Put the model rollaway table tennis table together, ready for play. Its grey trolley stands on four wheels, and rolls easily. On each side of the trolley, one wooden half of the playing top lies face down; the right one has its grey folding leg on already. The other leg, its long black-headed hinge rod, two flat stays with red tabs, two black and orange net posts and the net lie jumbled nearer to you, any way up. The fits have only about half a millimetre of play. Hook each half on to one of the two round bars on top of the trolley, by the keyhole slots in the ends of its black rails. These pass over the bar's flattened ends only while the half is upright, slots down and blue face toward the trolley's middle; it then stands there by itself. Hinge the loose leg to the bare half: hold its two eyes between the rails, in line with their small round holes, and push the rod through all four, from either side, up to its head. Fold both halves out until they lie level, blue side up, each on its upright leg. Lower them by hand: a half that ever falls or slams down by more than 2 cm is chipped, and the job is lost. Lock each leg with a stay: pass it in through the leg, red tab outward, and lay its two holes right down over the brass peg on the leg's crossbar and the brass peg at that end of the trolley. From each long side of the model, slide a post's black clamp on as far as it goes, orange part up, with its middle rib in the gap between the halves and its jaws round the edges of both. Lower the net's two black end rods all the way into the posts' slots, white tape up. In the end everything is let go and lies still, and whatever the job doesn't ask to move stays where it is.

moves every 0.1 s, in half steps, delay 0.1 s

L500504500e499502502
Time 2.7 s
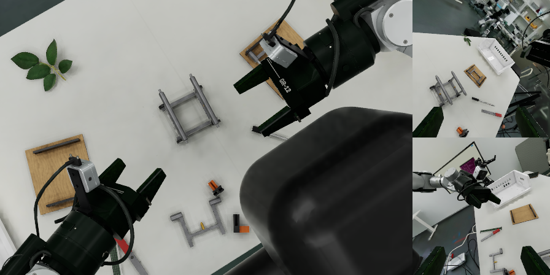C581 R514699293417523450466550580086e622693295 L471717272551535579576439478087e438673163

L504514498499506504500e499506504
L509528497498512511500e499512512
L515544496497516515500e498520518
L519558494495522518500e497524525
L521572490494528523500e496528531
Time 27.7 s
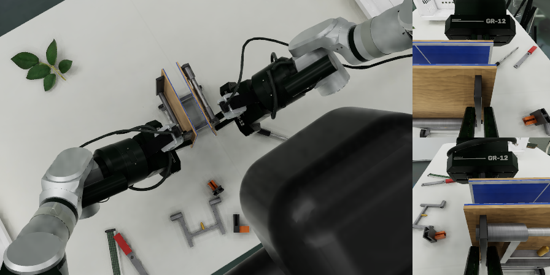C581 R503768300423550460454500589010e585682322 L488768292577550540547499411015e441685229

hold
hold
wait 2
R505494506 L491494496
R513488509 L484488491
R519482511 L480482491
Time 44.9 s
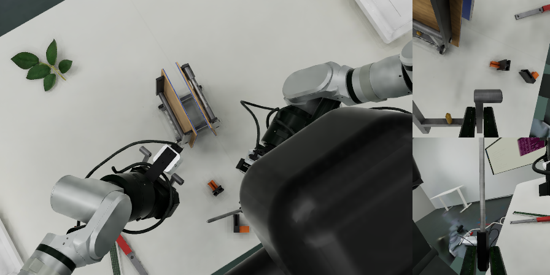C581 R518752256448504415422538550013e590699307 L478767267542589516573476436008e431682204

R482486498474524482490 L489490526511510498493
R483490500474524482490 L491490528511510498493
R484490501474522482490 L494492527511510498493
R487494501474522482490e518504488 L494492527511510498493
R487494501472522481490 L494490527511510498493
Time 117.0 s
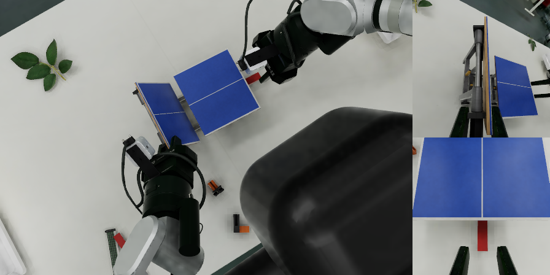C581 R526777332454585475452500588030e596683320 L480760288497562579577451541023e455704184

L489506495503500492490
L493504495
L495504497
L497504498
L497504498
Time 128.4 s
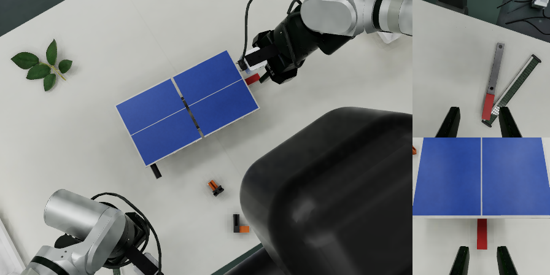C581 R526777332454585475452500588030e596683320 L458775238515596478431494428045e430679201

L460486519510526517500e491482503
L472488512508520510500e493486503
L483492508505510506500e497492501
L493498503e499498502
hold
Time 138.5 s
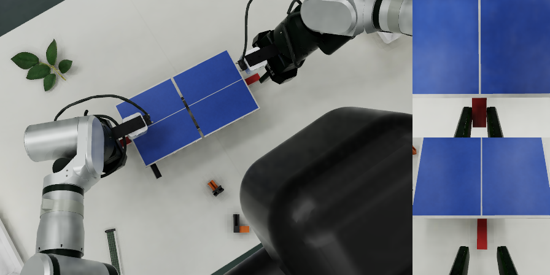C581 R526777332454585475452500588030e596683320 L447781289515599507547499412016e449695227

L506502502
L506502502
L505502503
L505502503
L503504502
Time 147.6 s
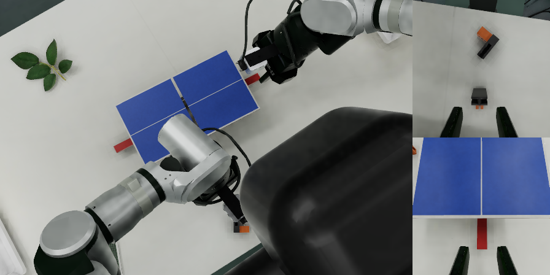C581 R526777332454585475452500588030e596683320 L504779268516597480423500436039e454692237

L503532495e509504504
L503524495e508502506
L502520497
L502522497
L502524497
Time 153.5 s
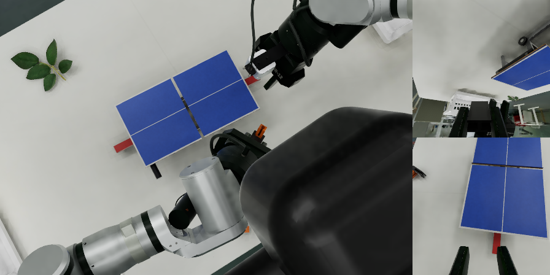C581 R527761323454581463441503581030e602674323 L522749289532581549414504550024e447694225

R500494486496494502500e500500500
R500472447486476510500e500498500
R499444405475458519500e501496503
R501422389470450526500e501494503
R502418402472454530500e501492503
R501440438481470521500e501494503
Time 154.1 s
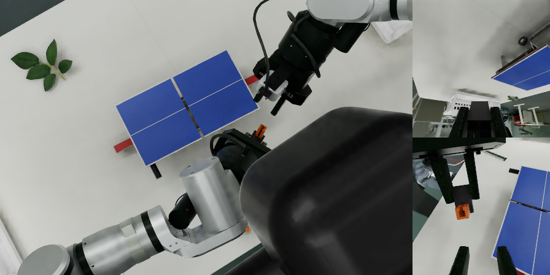C581 R527750304458565437419505559030e602673323 L522749289532581549414504550024e447694225

R503474475492488509500e499496502
R499492494
hold
hold
hold
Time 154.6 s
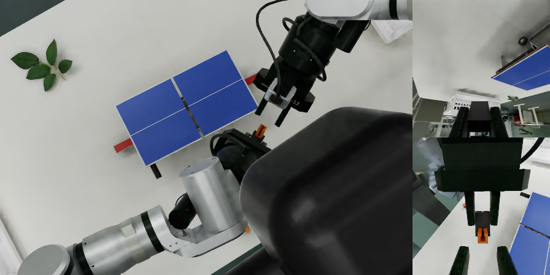C581 R527744299460558429414503551030e602672323 L522749289532581549414504550024e447694225

R496504495
R495508489
R497506491
R497506491
R497508491
R496508488
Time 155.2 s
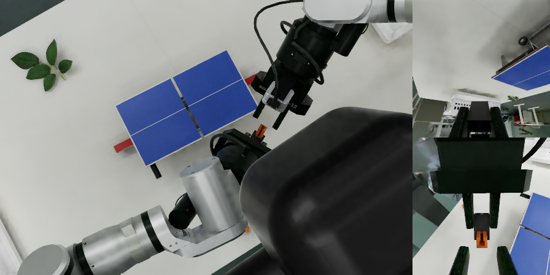C581 R526745298460558429414503551030e601673323 L522749289532581549414504550024e447694225

R495508489
R497506491
R498506492
R500506493
R498506492
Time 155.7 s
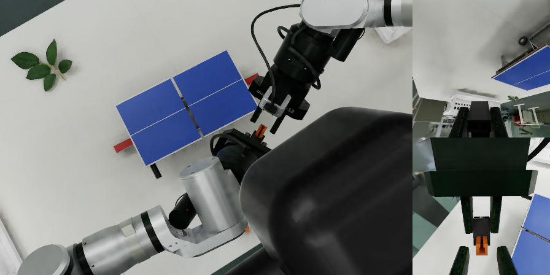C581 R525747296460558429414503551030e601674323 L522749289532581549414504550024e447694225

R497506493
R498506492
R498506492
R498506492
R497506493
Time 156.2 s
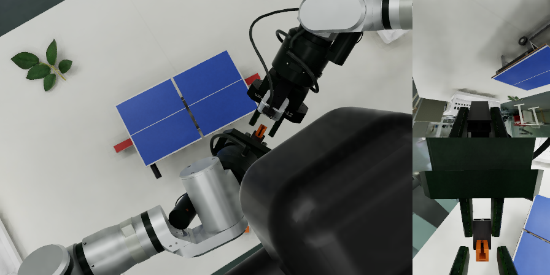C581 R525748294460558429414503551030e600675323 L522749289532581549414504550024e447694225

R497508493
R497508493
R498506492
R500506493
R501504496498500499470
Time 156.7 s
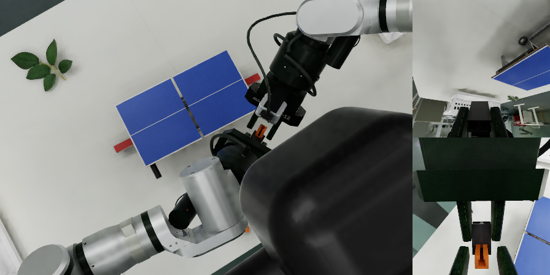C581 R524749293460558429414503551030e599676322 L522749289532581549414504550024e447694225

R499504497498500499470
R501502498500500500483
R500502500500500500488
R500500500500500500488
R500500500500500500488
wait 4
L500500500500500500515
L500500500500500500515
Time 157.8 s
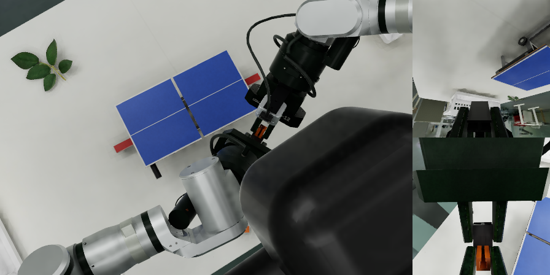C581 R524749293460558429414503551014e599676322 L522749289532581549414504550024e447694225

L500500500500500500513
hold
hold
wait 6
L491482492e491492496
L477442470e467474485
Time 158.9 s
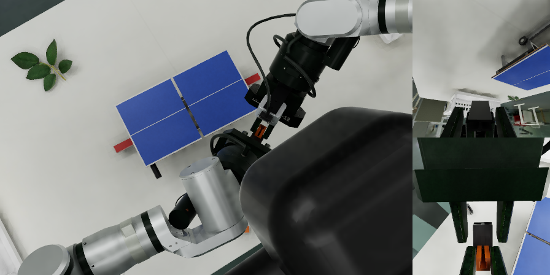C581 R524749293460558429414503551014e599676322 L522748289532581549414504550037e446693225

L465412449e449458475
L470424455e457462478
L486464478e481480489
L496490495
hold
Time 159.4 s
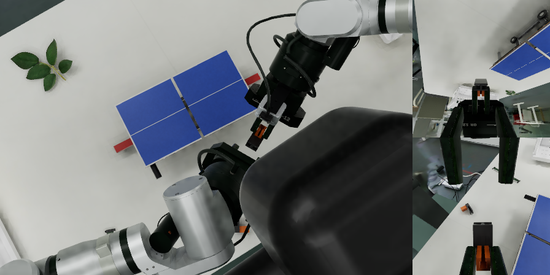C581 R524749293460558429414503551014e599676322 L517735280532581549414504550037e439687221

hold
hold
R499502497507494507490 L494502501498494496463
R496502495515488513490 L491506503496490492463
R495500494519482518490 L489510505495486487476
R495498494521480522490 L487510505493482485500
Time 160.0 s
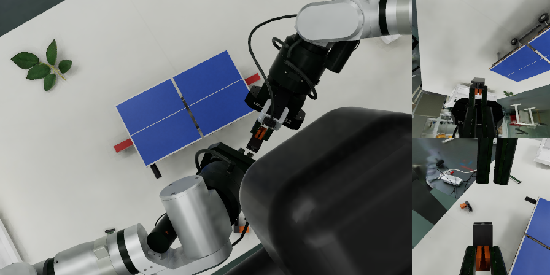C581 R524750292461561431411494545014e600676322 L516735281533580549412508546003e438687220

R492498494523480523490 L487512505491482484500
R492500494523478523490 L487512505492482483500
R492500494524476521490 L485512504491482484500
R492500494524478521490 L485512504491482484500
R492500494524476521490 L485510507491482484500
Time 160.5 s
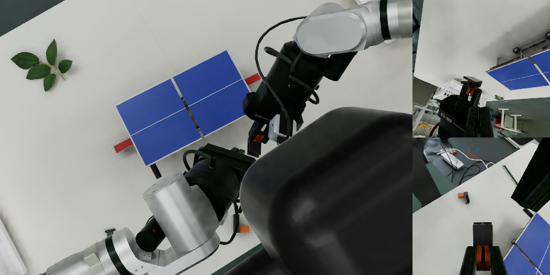C581 R522750290462567437408469523014e601675323 L513738282537579549408524531000e437688214

R495502494522476520490 L487512505490482483500
R492502494522476520490 L487512505491484484500
R492502494522476520490 L485512507491484484500
R492502494524474519490 L485512507490482483500
R492502494524474519490 L485510507491482484500
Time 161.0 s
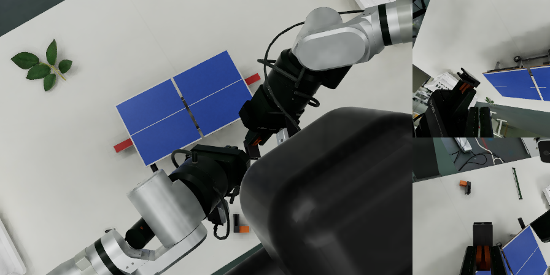C581 R521751289463573443413451494014e600674323 L510740284541577548409540514000e437689210

R492502494524472519490 L485512504491484484500
R492502494522472517490 L485512504489484485500
R490502493522472517490 L484512506489482485500
R490502493522472517490 L487510508491482484500
R491502492521472515490 L487512505490484483500
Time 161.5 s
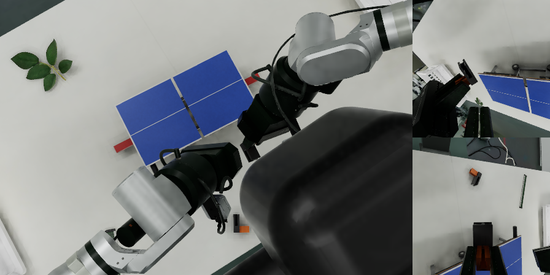C581 R519752288464579450427443462014e599673324 L507743285545575548415553497000e436689207

R490502493521472515490 L485512504489484485500
R490502493521470515490 L484512506490482486500
R490502493521470515490 L487510505489484485500
R491502492521470515490 L487512505489484485500
R491504492520468514490 L485510507489484485500
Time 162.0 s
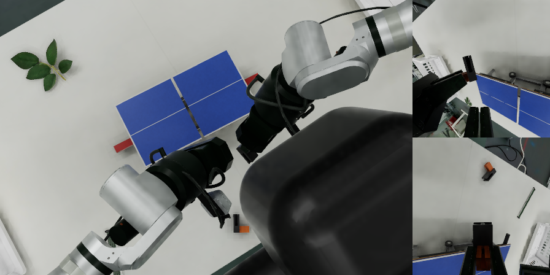C581 R518753287466584457448445434014e596673324 L504746286549574547425563480000e437689205

R491504492521468512490 L487512505489484485500
R490504493521470512490 L485512507489484485500
R491504492521468512490 L485512507489484485500
R493504493520470509490 L487510505489484485500
R495502494511480505490 L491506503494490491500
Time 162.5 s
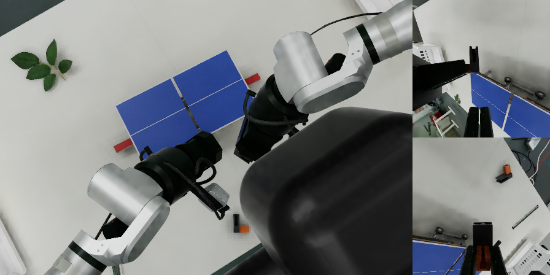C581 R516754286467588465475456414014e593673325 L500748287552572546438569463000e437690204

R493500495511482505490 L492506504494492491500
R494504498513478506490 L492506504492490490500
R495502494513478506490 L489508505494490491500
R495504497511482505490 L494506505494490491500
R495502494511482505490 L495506504492490490500
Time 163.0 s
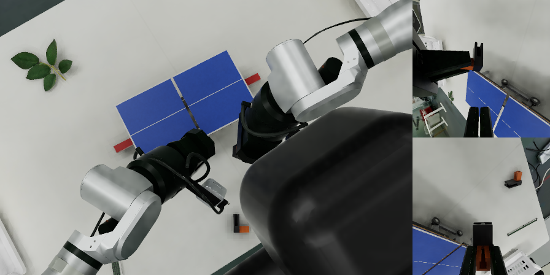C581 R515755285469590469493465406014e590674325 L498750288554570546447571454000e437690204

R495502497511482505490 L495504504494492491500
R496502495509484504490 L495506504495494494500
R495502497508486503490 L495504504495494494500
R495502497508484503490 L496504502496494492500
R495502497511484502490 L495504504496492492500
